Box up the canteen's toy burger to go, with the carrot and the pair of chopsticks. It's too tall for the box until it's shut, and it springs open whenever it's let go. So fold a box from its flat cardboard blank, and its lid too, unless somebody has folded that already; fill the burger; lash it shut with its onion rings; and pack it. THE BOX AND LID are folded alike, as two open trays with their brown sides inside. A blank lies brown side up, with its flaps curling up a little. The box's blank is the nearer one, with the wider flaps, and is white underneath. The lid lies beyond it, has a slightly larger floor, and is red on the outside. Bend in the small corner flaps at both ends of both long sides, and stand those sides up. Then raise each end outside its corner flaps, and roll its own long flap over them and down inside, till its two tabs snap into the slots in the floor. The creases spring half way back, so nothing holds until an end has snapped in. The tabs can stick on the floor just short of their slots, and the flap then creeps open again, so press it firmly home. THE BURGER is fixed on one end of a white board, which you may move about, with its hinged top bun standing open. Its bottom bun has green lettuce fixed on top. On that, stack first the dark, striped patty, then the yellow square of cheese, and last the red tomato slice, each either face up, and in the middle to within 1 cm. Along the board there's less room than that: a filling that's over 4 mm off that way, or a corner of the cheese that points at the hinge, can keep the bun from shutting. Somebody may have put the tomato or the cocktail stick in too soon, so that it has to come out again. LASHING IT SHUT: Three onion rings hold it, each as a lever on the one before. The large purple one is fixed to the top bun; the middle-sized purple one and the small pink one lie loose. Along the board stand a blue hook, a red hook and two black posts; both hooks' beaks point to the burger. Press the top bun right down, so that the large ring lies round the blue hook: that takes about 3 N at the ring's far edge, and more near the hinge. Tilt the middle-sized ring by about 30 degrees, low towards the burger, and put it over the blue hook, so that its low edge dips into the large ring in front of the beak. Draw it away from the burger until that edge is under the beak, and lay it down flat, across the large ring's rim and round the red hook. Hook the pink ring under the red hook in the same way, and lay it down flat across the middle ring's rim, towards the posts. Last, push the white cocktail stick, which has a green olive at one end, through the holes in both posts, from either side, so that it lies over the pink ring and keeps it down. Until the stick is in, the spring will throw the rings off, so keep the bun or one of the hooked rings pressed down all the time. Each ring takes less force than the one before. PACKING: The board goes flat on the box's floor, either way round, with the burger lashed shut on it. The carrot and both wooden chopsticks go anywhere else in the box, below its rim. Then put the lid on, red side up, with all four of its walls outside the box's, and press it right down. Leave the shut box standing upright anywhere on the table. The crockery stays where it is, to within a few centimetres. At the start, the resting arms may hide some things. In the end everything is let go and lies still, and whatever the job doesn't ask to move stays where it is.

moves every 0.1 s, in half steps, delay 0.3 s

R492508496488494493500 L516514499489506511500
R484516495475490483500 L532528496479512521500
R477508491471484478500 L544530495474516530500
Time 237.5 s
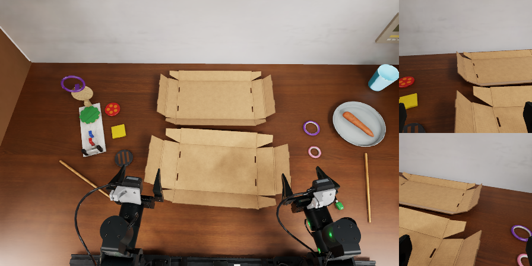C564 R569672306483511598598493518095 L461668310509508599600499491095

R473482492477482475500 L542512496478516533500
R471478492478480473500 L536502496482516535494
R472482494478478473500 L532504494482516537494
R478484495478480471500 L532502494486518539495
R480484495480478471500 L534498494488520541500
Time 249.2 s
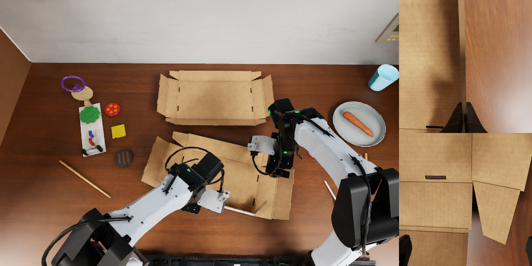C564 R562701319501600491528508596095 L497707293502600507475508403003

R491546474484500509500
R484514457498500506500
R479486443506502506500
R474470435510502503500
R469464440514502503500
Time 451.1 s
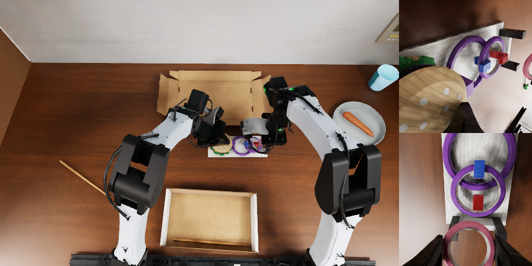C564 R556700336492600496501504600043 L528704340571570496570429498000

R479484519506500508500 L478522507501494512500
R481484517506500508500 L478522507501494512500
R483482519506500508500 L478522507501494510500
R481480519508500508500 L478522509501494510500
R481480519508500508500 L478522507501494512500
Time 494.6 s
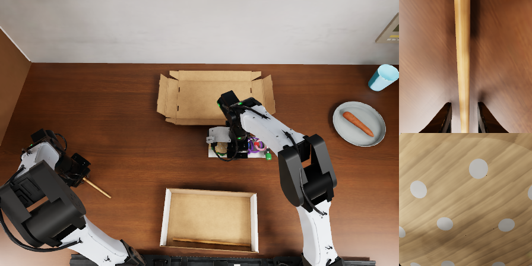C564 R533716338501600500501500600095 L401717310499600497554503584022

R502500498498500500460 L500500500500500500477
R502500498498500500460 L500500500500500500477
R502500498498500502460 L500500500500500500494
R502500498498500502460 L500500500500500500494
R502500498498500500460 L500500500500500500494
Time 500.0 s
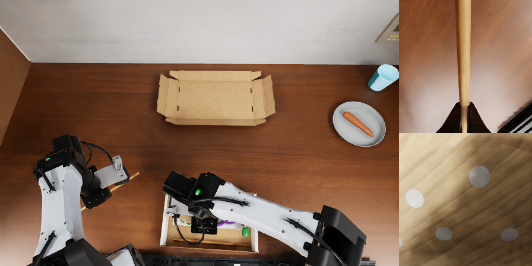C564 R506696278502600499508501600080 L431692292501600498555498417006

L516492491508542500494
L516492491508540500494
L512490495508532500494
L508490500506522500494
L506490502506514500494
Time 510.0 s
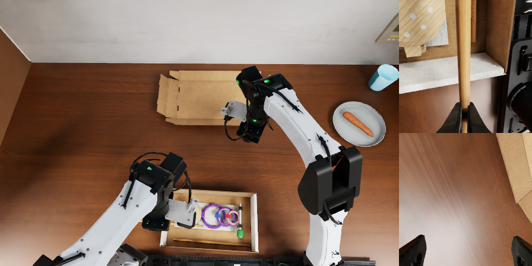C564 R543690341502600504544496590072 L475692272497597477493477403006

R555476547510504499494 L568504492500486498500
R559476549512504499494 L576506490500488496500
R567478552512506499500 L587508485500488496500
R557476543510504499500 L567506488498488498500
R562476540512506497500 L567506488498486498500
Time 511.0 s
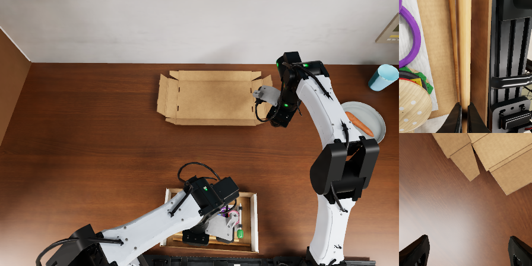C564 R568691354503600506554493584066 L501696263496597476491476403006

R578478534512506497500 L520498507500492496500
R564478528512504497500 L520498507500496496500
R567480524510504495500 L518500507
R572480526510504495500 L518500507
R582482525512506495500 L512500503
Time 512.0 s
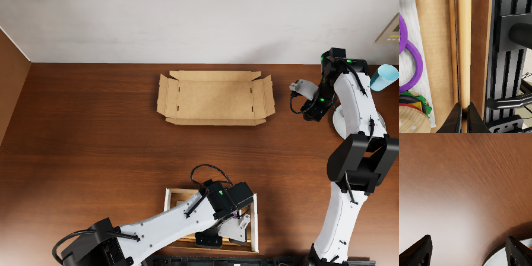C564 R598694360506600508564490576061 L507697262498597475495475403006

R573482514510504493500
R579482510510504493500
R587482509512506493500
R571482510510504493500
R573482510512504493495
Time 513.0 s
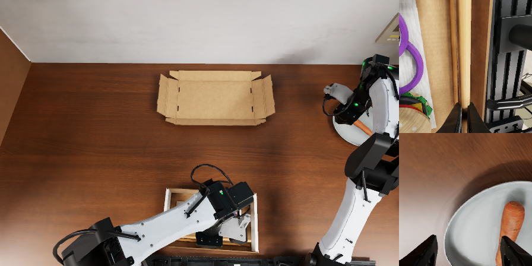C564 R627698358509599508572488568053 L508697262498597475496475403006

R548478507508502494500
R543478508508502494500
R539478508508502494500
R532478506508500494500
R531476508508500494500
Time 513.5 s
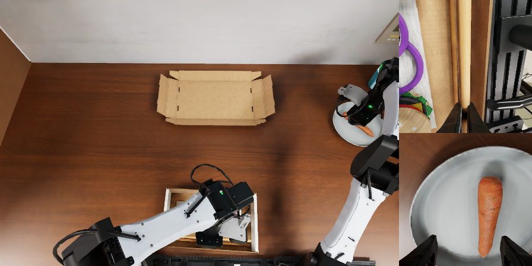C564 R637700357511599509574486565053 L508697262498597475496475403006

R528476506508500494500
R529476508508502494500
R528478506506502496500
R525478509506500496500
R519478509508500494500
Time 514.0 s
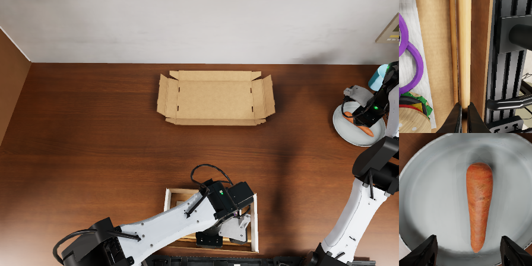C564 R642700357512599509575485564053 L508697262498597475496475403006

R513474509508500494500
R508474508506498496500
R506470506506498496500
R509470510508498494500
R508476508506500496500
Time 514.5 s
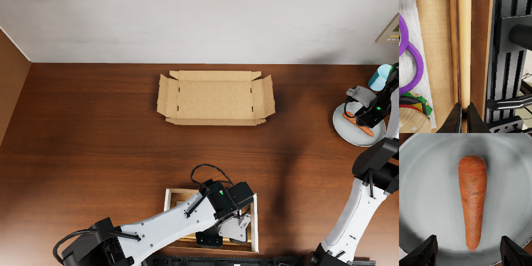C564 R644701357512599509576485563053 L508697262498597475496475403006

R506476506506500496500
R506478506506500496500
R504488502
R502490500
R500490498
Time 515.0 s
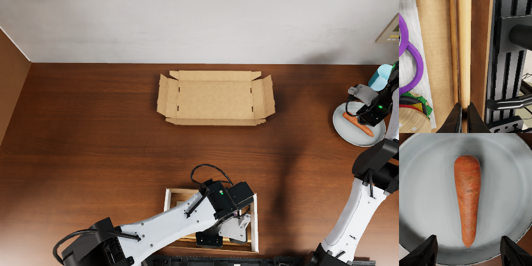C564 R645699358513599510575483564053 L508697262498597475496475403006

R500490498
R500490498
R500490500
R500492500
R498494500
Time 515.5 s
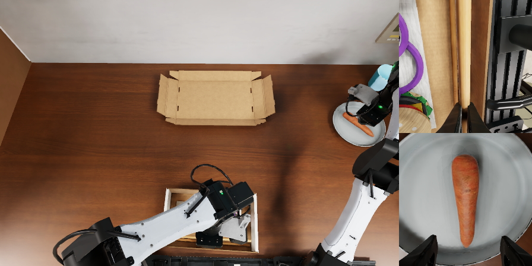C564 R645699358514598511575482564053 L508697262498597475496475403006

R498494500
hold
hold
R498506498
R498504498
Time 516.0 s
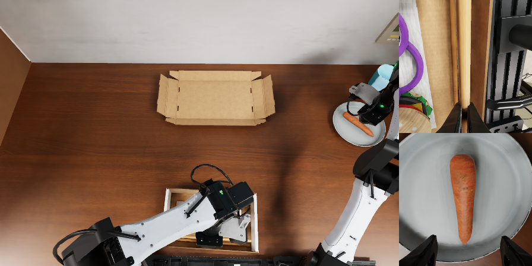C564 R645697358515598512575481563053 L508697262498597475496475403006

R500504498
hold
hold
R499530510498496502500 L500522500
R497554516498494502500 L500542498
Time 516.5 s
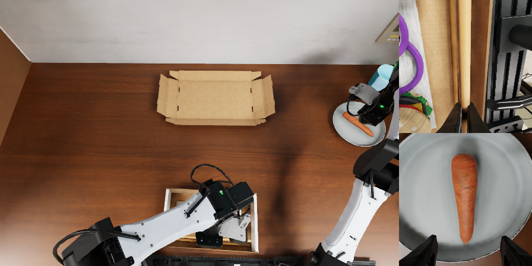C564 R645698357514598511575482564053 L508697262498597475496475403006

R495568520498492504500 L492550492
R495580510492494506500 L477556487494500508500
R492580502490494507500 L479552487496500508500
R494580502490496507500 L479548487496500508500
R494574498490496507500 L477542487496500508500
R492568496490498507500 L477534487496500508500
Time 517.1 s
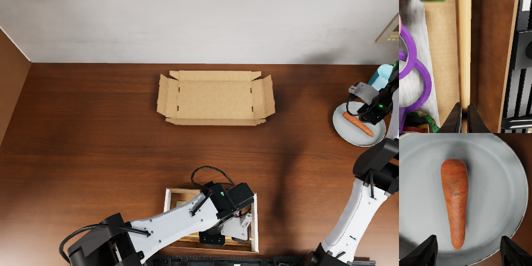C564 R647700361516598515573478564053 L510704263501597477495477403006

R492570496490498507494 L477530487496500508500
R494570494490498507494 L479530487496500508500
R494570496490498507500 L477530487496500508500
R492570494490498507500 L479530487496500506500
R494572496490498507500 L479528487498500506500
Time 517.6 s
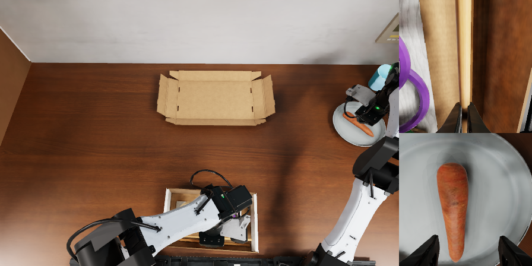C564 R647704361516598515573478565048 L510709263501597477495477403006

R492570492488498509500 L479522487496500508500
R492562494490498507500 L477516487496500508500
R492556496490498507500 L479514487498500508500
R492552496492498506500 L479512487498500506500
R494550496492498506500 L479512487498500506500
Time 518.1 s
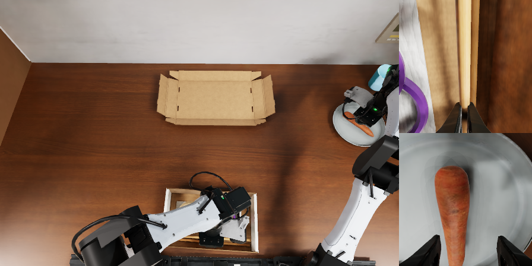C564 R647707361516598514573479565048 L510712263501597476495476403006

R494548496492498506500 L479510487498500506500
R494542498494498504500 L488506493
R494522500 L494502496
R498500504 L496500498
R498496504
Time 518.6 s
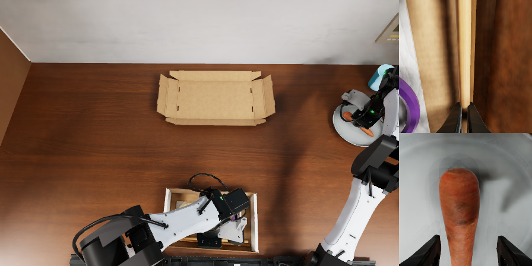C564 R647714360514599510573483566047 L508714261499597475496475403006

R498496502
R498496502
R498496500
R498496500
hold
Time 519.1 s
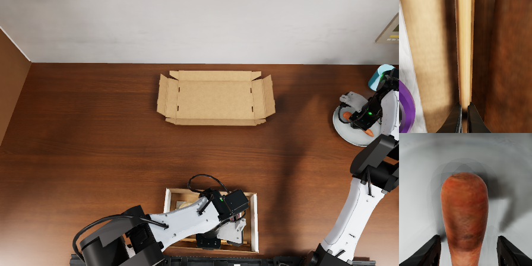C564 R647714360514599510573483566047 L507714261498597475496475403006

R498496498
R498496498
R500494500
R500494500
R500494500
R500494500
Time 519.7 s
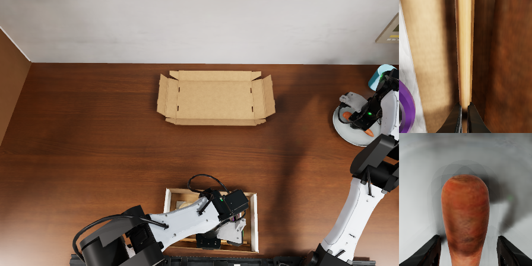C564 R646715360513599510573483566047 L507714261498597475496475403006

R500494500
R500494500
R500494500500500500494 L500500500500500500514
R500494500500500500494 L500500500500500500508
R500494500500500500488
R500494502502500500488
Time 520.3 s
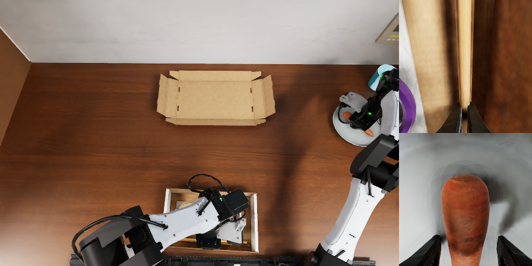C564 R646715360513599510573483566046 L507714261498597476496476403008

R502494504502500500488
R500494500500500500488
R502494502502502500488
R502494504502500500488
R502494504502500500494
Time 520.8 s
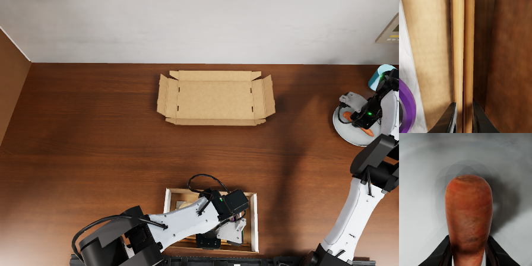C564 R646715360513599510573484566027 L507714261498597476496476403014

R502494504502500500494
R504494506502502498494 L500470502
R504496504502502498504 L500440506
R502500504 L511416513
R500504500 L525406525505500490500
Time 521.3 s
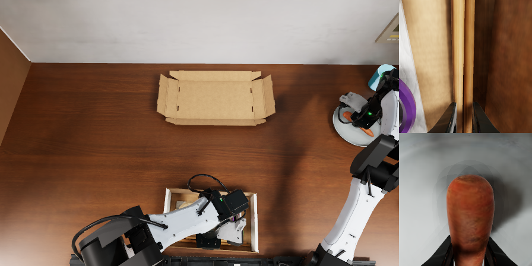C564 R646714360512599510573484567025 L507713261498597475496475403014

R502504500 L522408527504500492500
R500504500 L519418525504500492500
R492478492 L510436529504500492500
R481450483 L498448534504500492500
R471424476 L490454537502502494500
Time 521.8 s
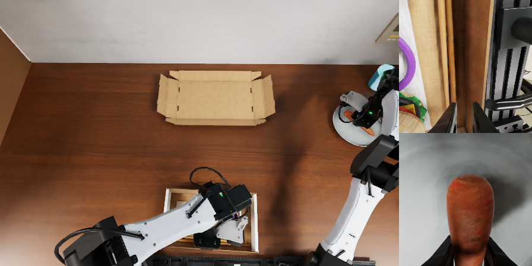C564 R646713361513599511573483566026 L506698261495597474497474403014

R473430482 L498466530504502494500
R465432480 L486472543508502492500
R454444471 L469474554512500493500
R452450465492500502500 L461474562514500493500
R444456461494496502500 L458484569520500495505
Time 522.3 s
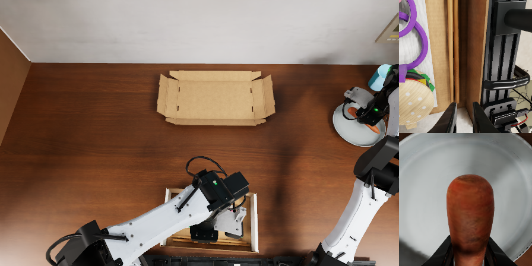C564 R644703359514598513573481566026 L504690265496597474498474403014

R437466458492492502500 L454494575524498497505
R431474454492490502500 L448502577526498499500
R425486452492486502500 L442510577526498499505
R423496448490486503500 L440512576524498501505
R419500445490484503500 L440512574524496503500
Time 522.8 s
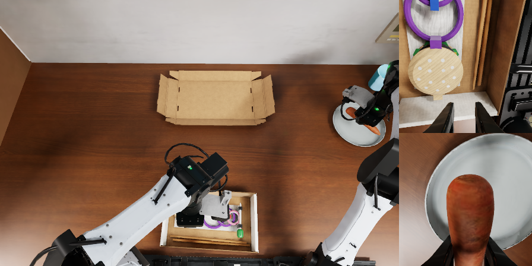C564 R635693352512599510572485568026 L495686276501599484503484401018

R442504461492488500500 L457508551518500503500
R442504459492488500500 L455508549516500503500
R437506454492486502500 L451510559520498501500
R425506442490484503500 L442512569522496501500
R442504459492488502500 L455508549516498503500
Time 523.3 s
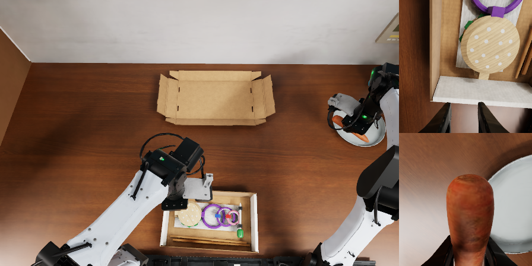C564 R621690343509599507567489574026 L486688290503600500509500400023

R442502459492488502500 L455508547514500503508
R435508452490488503500 L451508555518498503508
R422510440488486503500 L440510566522494503500
R439508455492490502500 L454508545514498503500
R441506455492490502500 L452508545514498503505
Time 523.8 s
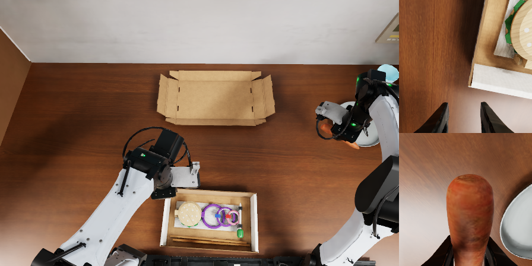C564 R610689335507600504561492579026 L477690302504599514514513402029

R437510448490490505500 L451510555518496501505
R422510440488488505500 L442512563520494501500
R441510453490492505500 L456512541512498503500
R441510451490492505500 L456516541510498501500
R435512444488492505500 L453522549512496501505
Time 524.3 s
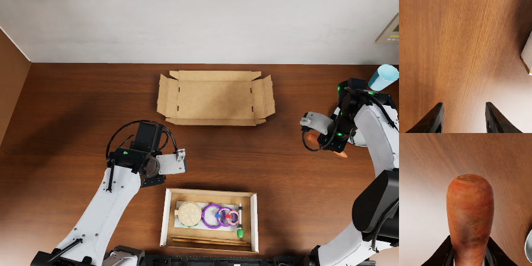C564 R597688327506600501553496585026 L468691315503595529521528406035

R420512434486488505500 L443524559514494501500
R439510447488492505500 L460526538506498500500
R443512445488494505500 L479522515
R438512439486492505500 L494518502496504498500
R424512430484488505500 L496514502
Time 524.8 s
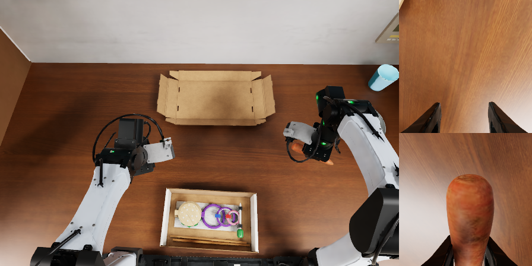C564 R583687319505600498545499589026 L457691327500590544527542413039

R441512445488492505500 L496514502
R443512443488494505500 L496514504
R438514437486494505500 L496514504
R426512430484490505500 L498512502
R445512443486494505500 L498508500
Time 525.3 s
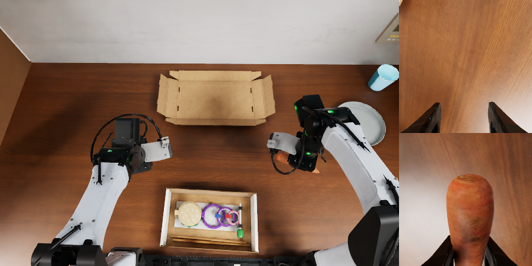C564 R573687312503600496539503592026 L457692327500590544526542413039

R447512443486496503500 L500504500
R442512437486494503500
R430512428484490503500
R451512441486496503500
R451512441484496503500
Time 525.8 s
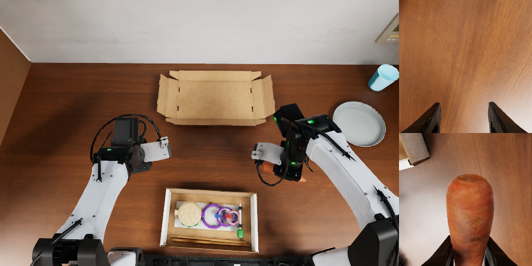C564 R560687304501600492532507595026 L457694327501591542525541412039

R446512435484494501500
R434512426482490503500
R453512441486496501500
R455512441484496501500
R448512437484494499500
